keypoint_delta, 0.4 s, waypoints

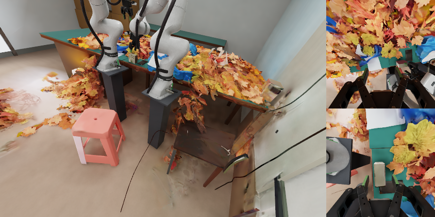R -269 429 1379, -27 96 13, 44 0 90, 66. L -357 190 1608, 5 100 7, 83 0 -55, 77. Camera 832, 8 65 75, 99 -12 0

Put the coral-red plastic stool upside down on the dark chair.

R509493489504502504500501496 L500500500504500498496500503
